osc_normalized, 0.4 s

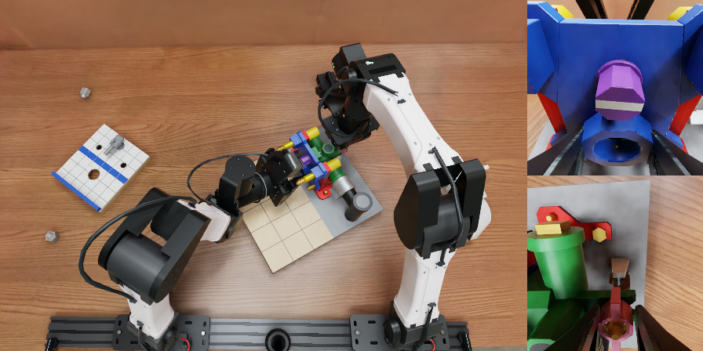R 394 -142 122, -4 4 -100, 44 -90 -6, 28. L 342 -51 99, 46 -85 -27, -88 -48 0, 44. Camera 25 33 888, 36 0 -93, 0 -100 0

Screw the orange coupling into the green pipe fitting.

[0.002, -0.018, 0.125, -0.008, 0.004, -0.014, 0.41, -0.062, 0.101, 0.038, 0.004, 0.007, -0.003, -0.27]
